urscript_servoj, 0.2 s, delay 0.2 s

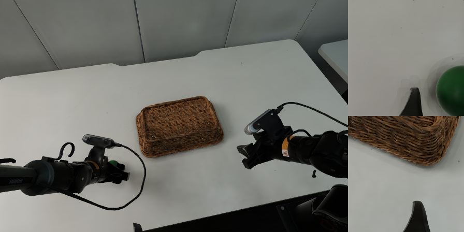R joints 29 58 -14 -15 15 15, 204 -215 133, 52 24 -82, 42 -91 0, 57. L joints -24 98 -22 -4 -6 2, 245 199 34, 36 -16 -92, -40 -92 0, 69. Camera 2 44 663, 53 -10 -84, -19 -98 0
servoj([0.4997, 1.0060, -0.2521, -0.2600, 0.2660, 0.2564]) # right
rq_move(111) # right
servoj([-0.4256, 1.7139, -0.3801, -0.0674, -0.1126, 0.0381]) # left
rq_move(81) # left

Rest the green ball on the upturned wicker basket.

servoj([-0.4266, 1.7707, -0.3940, -0.0273, -0.1624, 0.0170]) # left
rq_move(165) # left
